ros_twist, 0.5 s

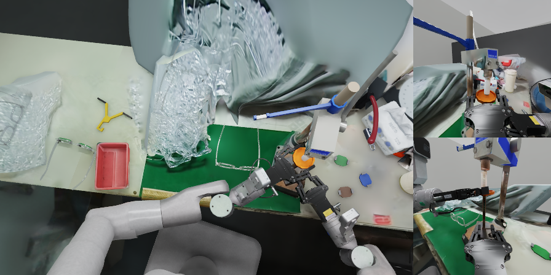R 421 -210 74, 68 73 0, 73 -68 1, 30. L 449 -168 179, 73 -67 14, -68 -73 7, 59. Camera 195 28 1003, 27 8 -96, 30 -96 0

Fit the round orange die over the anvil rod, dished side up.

right_twist: {linear: {x: 0.000, y: 0.000, z: 0.000}, angular: {x: 0.00, y: 0.00, z: 0.00}}
right_gripper: {position: 0.030}
left_twist: {linear: {x: 0.000, y: -0.002, z: 0.002}, angular: {x: 0.00, y: 0.00, z: 0.00}}
left_gripper: {position: 0.048}
